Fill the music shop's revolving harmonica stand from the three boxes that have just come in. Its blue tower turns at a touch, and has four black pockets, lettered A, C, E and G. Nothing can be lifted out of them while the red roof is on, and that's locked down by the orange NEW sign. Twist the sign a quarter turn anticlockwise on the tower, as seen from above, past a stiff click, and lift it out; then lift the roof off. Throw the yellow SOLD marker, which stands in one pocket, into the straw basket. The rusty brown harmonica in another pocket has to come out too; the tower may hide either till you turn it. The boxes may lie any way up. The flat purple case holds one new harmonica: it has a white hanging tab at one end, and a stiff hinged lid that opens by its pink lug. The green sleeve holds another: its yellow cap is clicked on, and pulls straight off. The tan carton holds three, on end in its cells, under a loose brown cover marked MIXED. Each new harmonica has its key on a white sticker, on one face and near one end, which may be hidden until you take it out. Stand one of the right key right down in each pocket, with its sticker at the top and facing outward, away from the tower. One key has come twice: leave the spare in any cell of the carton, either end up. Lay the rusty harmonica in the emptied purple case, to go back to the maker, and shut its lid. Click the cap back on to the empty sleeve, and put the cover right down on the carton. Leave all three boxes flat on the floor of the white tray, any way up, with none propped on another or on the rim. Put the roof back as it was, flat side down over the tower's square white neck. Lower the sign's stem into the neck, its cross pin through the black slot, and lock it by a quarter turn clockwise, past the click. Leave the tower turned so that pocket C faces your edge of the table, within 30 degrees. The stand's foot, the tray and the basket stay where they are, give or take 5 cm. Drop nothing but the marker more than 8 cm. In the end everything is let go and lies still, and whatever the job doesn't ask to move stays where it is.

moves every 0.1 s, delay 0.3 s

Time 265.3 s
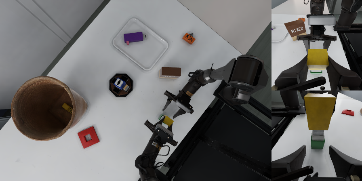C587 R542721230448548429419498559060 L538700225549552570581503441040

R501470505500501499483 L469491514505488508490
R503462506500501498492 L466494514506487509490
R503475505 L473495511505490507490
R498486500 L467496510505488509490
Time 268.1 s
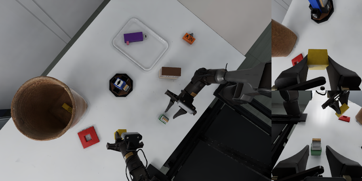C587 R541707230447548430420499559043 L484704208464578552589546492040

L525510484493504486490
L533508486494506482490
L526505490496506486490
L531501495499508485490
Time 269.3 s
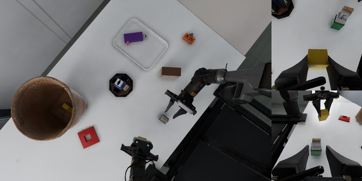C587 R541707230447548430420499559043 L508707199511589545595504468040

L524479511512509490490
L525475513515510489490
L520480510512508491490
L518477510513508492490
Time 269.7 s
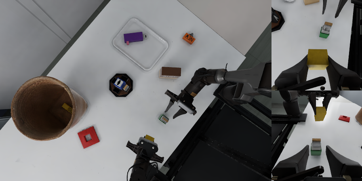C587 R541707230447548430420499559043 L516702202526582551591497458040

L516476510513506493490
L516476510514507493490
L511482507510505495490
L509484506509504496490
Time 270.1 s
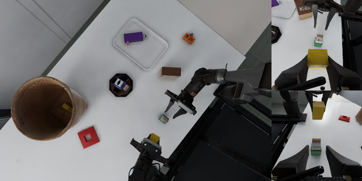C587 R541707230447548430420499559043 L522696206537572559587496450040

L507485505508503496490
L507485505508503496490
L507486505507503497490
L506487504507502497490
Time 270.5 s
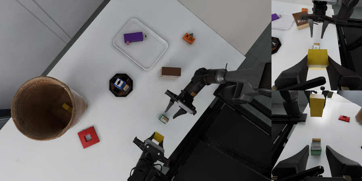C587 R541707230447548430420499559043 L525691208543564564584498445040

L505488504507502497490
L506488504506503497490
L506488503506503497490
L504491502504502497490
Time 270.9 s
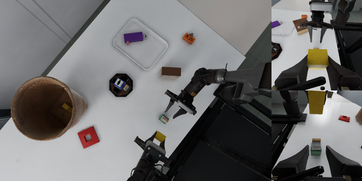C587 R541707230447548430420499559043 L527687209546559567582500443040

L503494502503501497490
L502495501502500498490
L501496501
L501497501
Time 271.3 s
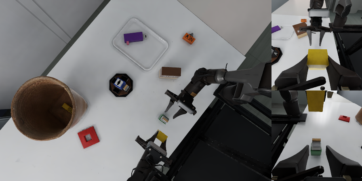C587 R541707230447548430420499559043 L528685210548555568581502442040

L501497501
L501497501
L501497501
L501497501
L501497501
L501497500
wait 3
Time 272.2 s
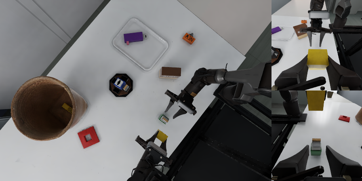C587 R541707230447548430420499559043 L528684210548554569581502442040

hold
R497504494500500499500
R495508489500500498500
R496508490
R495508491
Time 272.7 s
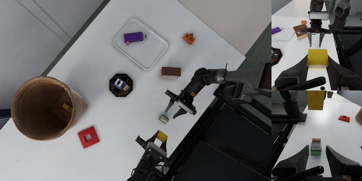C587 R541707230447548430420499560043 L528684210549553569581501442040

R495508492
R495507492
R497506495
R497505495
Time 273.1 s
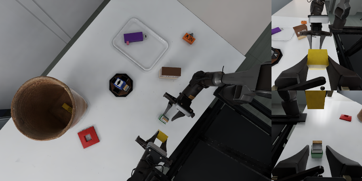C587 R539709226448549430420501560043 L528684210549553569581501442040

R497506494
R496506493
R496506494
R497505496
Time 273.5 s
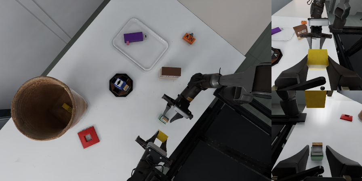C587 R538710225448549430420501560043 L528684210549553569581501442040

R499504498
R500503499
R501503499
R501503499
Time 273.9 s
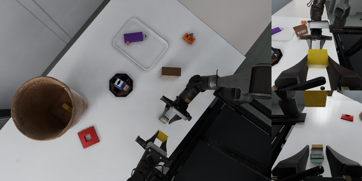C587 R536711223448549430420501560043 L528684210549553569581501442040

R501502499
R501502499
R501502499
R501502499
R501502499
R501502499
R501502499
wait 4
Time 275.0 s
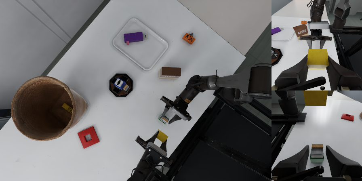C587 R536712223448549430420501560043 L528684210549553569581501442040

R500500500499500500460
R500500500499500500460
R500500500500500500474
R500499500499500500475
R500499500499500500475
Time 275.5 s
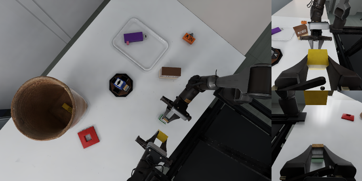C587 R536712223448549430420500560026 L528684210549553569581501442040

R500499500499500500475
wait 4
R501490499
R501480499
R500472499
R499468500
R500467501
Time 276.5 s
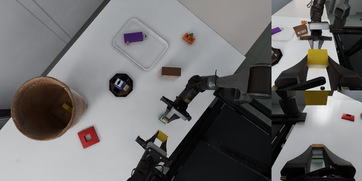C587 R537711223449549430420501560026 L528684210549553569581501442040

R500468501
R500478501
R499487502
R499494502
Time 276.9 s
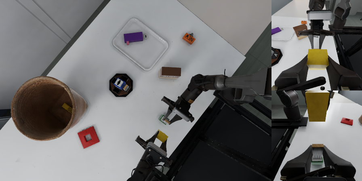C587 R537702222449548429419502559026 L528684210549553569581501442040

R498495502
R498495502
R498495502
R498495502
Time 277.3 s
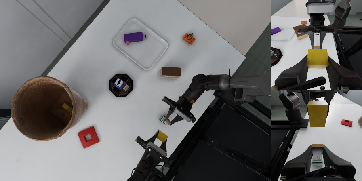C587 R537699222450549428419502559026 L528684210549553569581501442040

R498495502
R498495502
R498496501
R498497501
R499498501
hold
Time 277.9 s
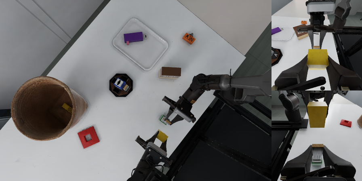C587 R537698222449549429419501559026 L528684210549553569581501442040

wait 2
R500489500 L494514496493497501490
R500478500 L488527491486494502490
R500481500 L488525492487494502490
R496489514500505499490 L486527490486494504490
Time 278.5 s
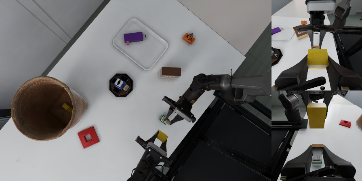C587 R537697222449549429419501559026 L528684210549553569581501442040

R493496529500510499490 L484528489486493505490
R491497538500512500490 L483530488485492505490
R490498542499514500490 L481530487485492506490
R490499542499514500490 L481529486486492507490
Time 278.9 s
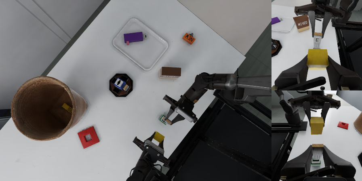C587 R536692225447549431421501562026 L525690208543563565584497446040

R490499542499514500490 L481528486486492507490
R493499532499510500490 L485523488489494505490
R496499517499506500490 L480524486488492507490
R498499506 L474528483486491510490
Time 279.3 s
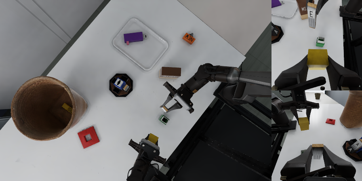C587 R532691239436549441432500573026 L519698205534574558589496454040

L477524486488492509490
L473523485488491511490
L469522484488490513490
L474518486491492511490
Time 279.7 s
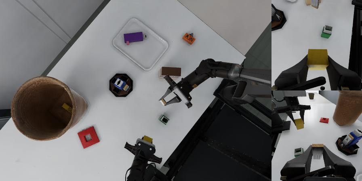C587 R531691245432549445437500578026 L513704201523583551592497462040

L469517488492491513490
L465516488492491516490
L470513490494492513490
L466509492496492515490
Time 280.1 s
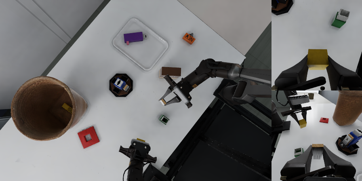C587 R531691245432549446438500578026 L505709196509590543595504470040

L461507494497492518490
L468505496498493515490
L466501502501494517490
L463497507504495519490
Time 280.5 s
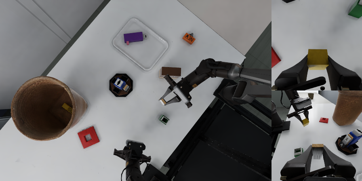C587 R531691245432549446438500578026 L495713193493593537596516478040

L462491516509497521490
L464486524513500522490
L477483534517504518490
L487481539520507515490
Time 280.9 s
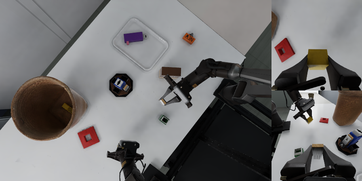C587 R531691245432549446438500578026 L484713193473589536593534486040

L499482538519509510490
L507487531515510504490
L517488533516514500490
L528490534516517496490
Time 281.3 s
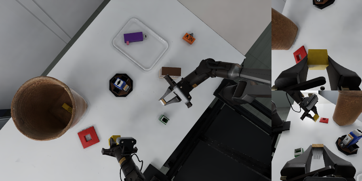C587 R531691245432549445438500578026 L476708202458576550585553492040

L536490535517518494490
L529493525512514494490
L533495521511514492490
L540496520510516489490
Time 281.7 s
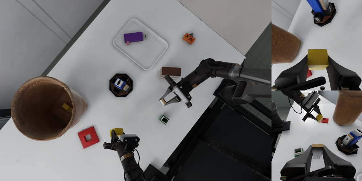C587 R531691245432549445438500578026 L480705212464566566582556489040

L535497516508513491490
L540498512507514489490
L546499511506516486490
L540499509505514488490
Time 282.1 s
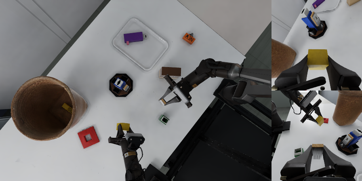C587 R531691245432549445438500578026 L488703218478560577585551484040

L544500505504516486490
L548500502503517484490
L541501500502514487490
L543501497501514485490
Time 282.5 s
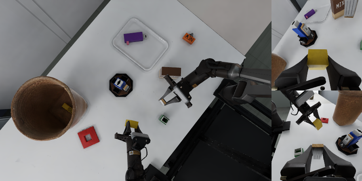C587 R531691245432549445438500578026 L498703221494558581587542476040

L547501494499515483490
L540501494499513486490
L540501491498513486490
L539501489498513486490
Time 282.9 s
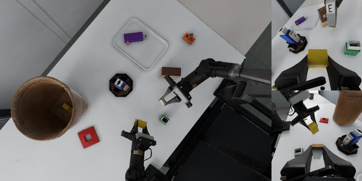C587 R531691245432549445438500578026 L508703221512556582588531465040

L539501489497513485490
L531501491498510489490
L527500490498509490490
L526500490498508491490
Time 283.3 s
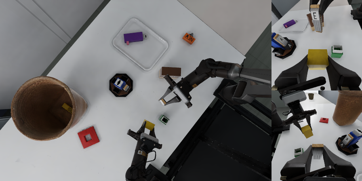C587 R531691245432549445438500578026 L517704219528555578587519455040

L525500490497508490490
L523500490497507491490
L522499491498507492490
L521499491498507492490
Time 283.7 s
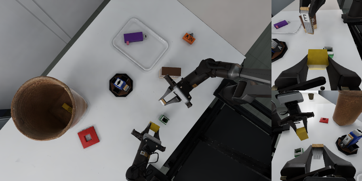C587 R531691245432549445438500578026 L523704217537555575586512450040

L521499491498507492490
L521500491498507492490
L518500492498506493490
L516499494499505495490
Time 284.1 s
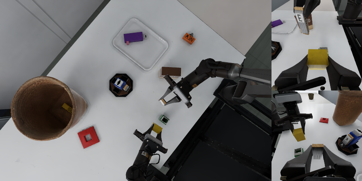C587 R531691245432549445438500578026 L526704215542554573584506446040

L514499495499504495490
L513499495500504496490
L512499495500504496490
L512499495500504496490
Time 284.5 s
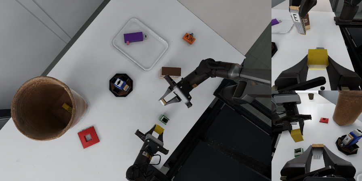C587 R531691245432549445438500578026 L528704215545554571583503444040

L511498496500504496490
L511498495500504496490
L511499495500504496490
L511499496500503496490
L511499496500503496490
L511498496500503497490
L510498496500503497490
L510498496500503497490
L510498496500503497490
L510498496500503497490
L510498496500503497490
L510498496500503497490
L509498497500503497490
L507498498500502498490
L504499499
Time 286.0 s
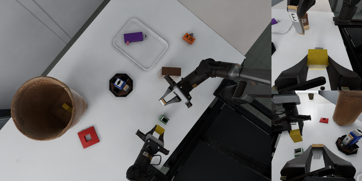C587 R531691245432549445438500578026 L529704214547554570583502444040

L502499499
hold
hold
hold
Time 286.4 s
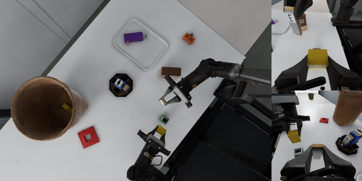C587 R531691245432549445438500578026 L530704213549553569582500442040

hold
L507499507
L512499515
L513498520
L508499522
L504500520501497501490
L502502517500497501490
L501503515
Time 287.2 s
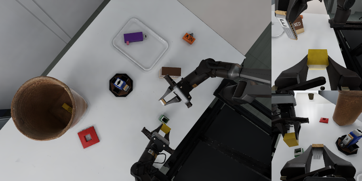C587 R531691245432549445438500578026 L536703216551552568580500440040

L500503514
L500503513
L498505510
L497508508
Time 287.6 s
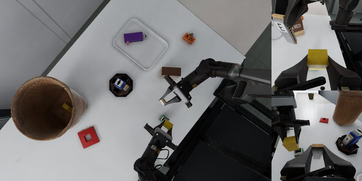C587 R531691245432549445438500578026 L538703220551552569581499441040

L496508506
L496506505
L496504504
L497503503
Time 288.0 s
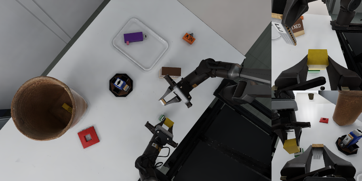C587 R531691245432549445438500578026 L539705222550552569581499441040

L497503503
L497503503
L497503503
L497503503
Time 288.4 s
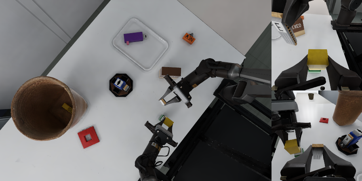C587 R531691245432549445438500578026 L539705223550552569581500442040

L496503503
L497502502
L497501502
L498500502
L498500502
L498500502
L498500502
L498500502
L498500502
L499500502
hold
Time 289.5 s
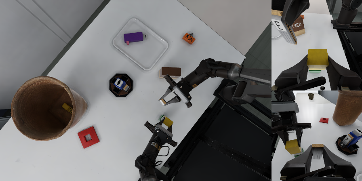C587 R531691245432549445438500578026 L538706223549553569581500442040

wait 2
L500502500
L500504500
L500506500
L500506500
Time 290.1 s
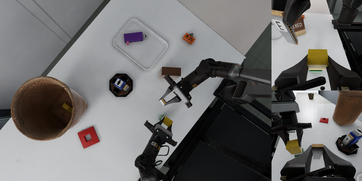C587 R531691245432549445438500578026 L538706223549553569582501442040

L501506499
L502506498
L502506498
L503506497
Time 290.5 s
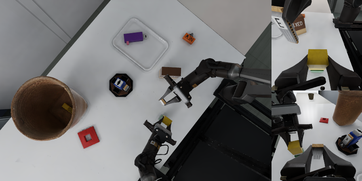C587 R531691245432549445438500578026 L537708224548554570582501442040

L504507497
L503509496
L503509495
L503507494
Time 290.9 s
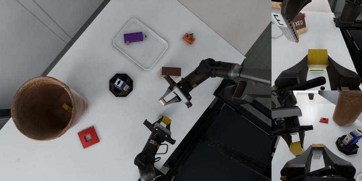C587 R531691245432549445438500578026 L537709225548553570582502443040

L503505494
L503505494
L503504494
L503504494
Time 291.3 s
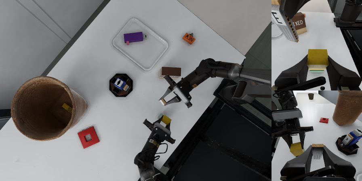C587 R531691245432549445438500578026 L537710225548552570582502442040

L503504494
L503504494
L503503494
L503503494
L503503495
L503503495
L503503494
L503503494
L503503494
L503503495
L503507495
L503510496
L503512496
L503512496
L502510496
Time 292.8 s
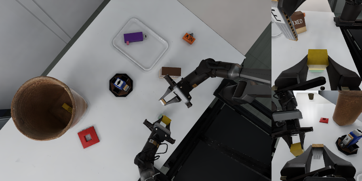C587 R531691245432549445438500578026 L537712225548553570582502443040

L501510494
L501502493
L501494493497500501490
L500487493497500501490
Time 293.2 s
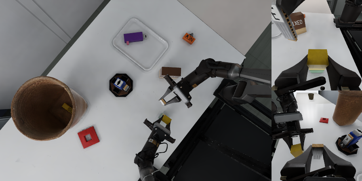C587 R531691245432549445438500578026 L538712225549550571582502443040

L501479495
L502483497
L501489499
L499494501
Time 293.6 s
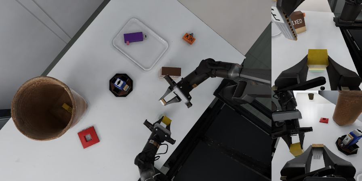C587 R531691245432549445438500578026 L538710224548553570582501443040

L499495502
L499495502
L499495502
L499495502
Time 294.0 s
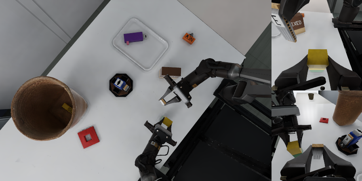C587 R531691245432549445438500578026 L538708223549553569582500442040

L499494502
L499495502
L499497501
L499498501
L500498501
L500498501
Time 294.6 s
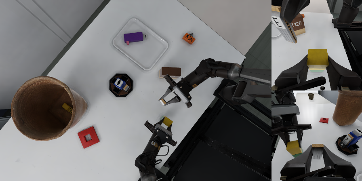C587 R531691245432549445438500578026 L538707223549553569582500442040

L499498501
L499498501
L499498501
L500498501
L499498501
L499498501
L499498501
L485497498501494500490
L469495496501488500490
L465496494500486500490
L463497492499485500490
L462498490499484499490
L465500490499485499490
